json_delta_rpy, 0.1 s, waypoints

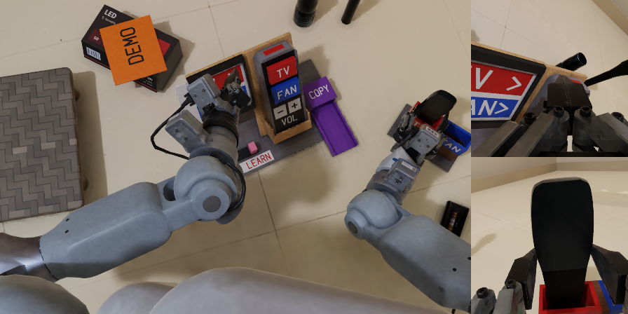R 547 -302 172, 90 -39 -19, -40 -92 -1, 51. L 485 121 302, 87 2 -50, 38 -67 64, 0. Camera 101 41 1190, 24 5 -97, 20 -98 0

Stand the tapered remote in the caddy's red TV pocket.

{"right": {"position": {"x": -1.9, "y": -1.9, "z": -57.5}, "rotation": {"roll": 0.0, "pitch": 0.3, "yaw": 0.2}, "grip": 0.08}, "left": {"position": {"x": 0.0, "y": 0.0, "z": 0.1}, "rotation": {"roll": 0.1, "pitch": 0.6, "yaw": -0.7}, "grip": 0.01}}
